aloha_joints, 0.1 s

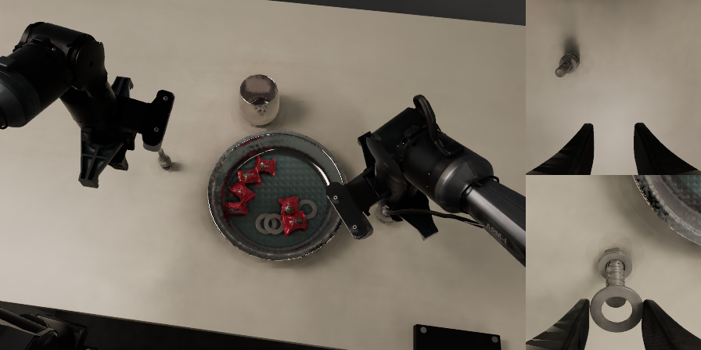R joints 34 96 -58 -14 58 -84, 271 -177 99, 15 -19 -97, 82 56 2, 35. L joints -6 92 -64 -2 68 80, 274 228 132, -1 0 -100, -100 4 1, 27. Camera -13 -19 741, 42 6 -91, 13 -99 0
[-0.112, 1.612, -1.122, -0.026, 1.194, 1.394, 0.27, 0.585, 1.684, -1.016, -0.243, 1.010, -1.460, 0.36]

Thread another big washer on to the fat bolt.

[-0.112, 1.612, -1.122, -0.026, 1.194, 1.394, 0.27, 0.588, 1.703, -1.007, -0.247, 0.996, -1.472, 0.29]
